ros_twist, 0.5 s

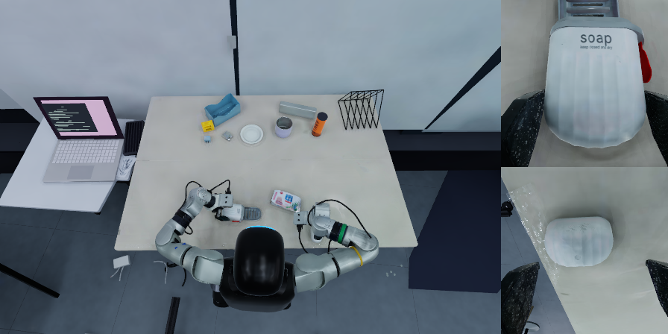R 199 -225 58, -2 -15 -99, 100 -8 -1, 81. L 248 123 41, -3 -60 -80, -100 1 3, 67. Camera -85 20 1071, 46 3 -89, 6 -100 0

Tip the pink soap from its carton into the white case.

right_twist: {linear: {x: 0.062, y: 0.042, z: 0.013}, angular: {x: 0.71, y: -0.10, z: -0.16}}
right_gripper: {position: 0.082}
left_twist: {linear: {x: -0.001, y: 0.011, z: -0.024}, angular: {x: -0.34, y: 0.01, z: 0.00}}
left_gripper: {position: 0.026}
